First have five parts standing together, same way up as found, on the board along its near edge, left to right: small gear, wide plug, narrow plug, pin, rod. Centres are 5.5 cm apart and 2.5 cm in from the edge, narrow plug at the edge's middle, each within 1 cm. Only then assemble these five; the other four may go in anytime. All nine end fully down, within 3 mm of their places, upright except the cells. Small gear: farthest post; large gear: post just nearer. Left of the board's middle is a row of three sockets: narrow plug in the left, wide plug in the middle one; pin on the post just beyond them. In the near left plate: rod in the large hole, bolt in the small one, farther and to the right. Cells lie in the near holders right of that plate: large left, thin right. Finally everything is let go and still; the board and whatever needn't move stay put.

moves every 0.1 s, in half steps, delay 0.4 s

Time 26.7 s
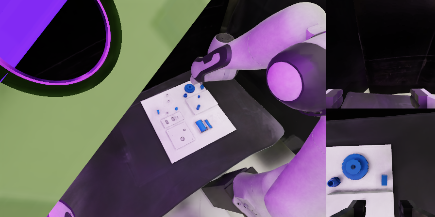C563 R557682386500600502592500540039e571552299 L423581282451553570583503556078e509541156

R502524520
R502516520
R503514518
R501512517
R501512517
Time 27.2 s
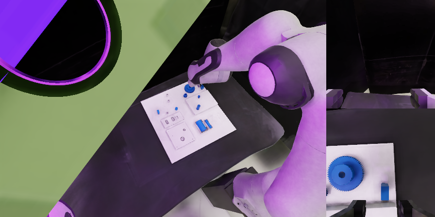C563 R557690387501600500592499539039e569558305 L423581282451553570583503556078e509541156

R501512517
R500512514
R501510510
R500506504
hold
hold
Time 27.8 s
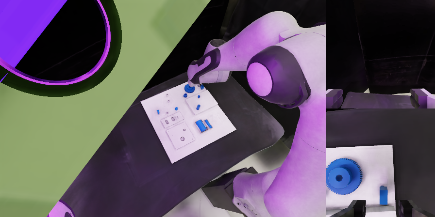C563 R557691389501600500592499539039e568559306 L423581282451553570583503556078e509541156

R499494497
R499494497
R500496496
R500496496
R500496496
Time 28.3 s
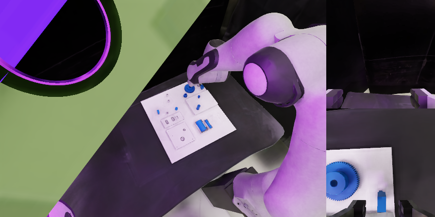C563 R557692390501600500592499539039e568560307 L423581282451553570583503556078e509541156

R502494497
R501494498
R502506497
R502516497
R502526497
R502536497
R502538497
R502536501
R501528506
R500520507
